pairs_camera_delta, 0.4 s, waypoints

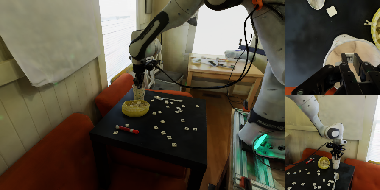R -20 -43 993, 1 88 47, -34 44 -83, 17. Camera 520, 1 -88 -47

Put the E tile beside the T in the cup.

position x=-1 y=+6 z=+2 rotation rx=-0.1 ry=-0.8 rz=+0.5 grip=+15
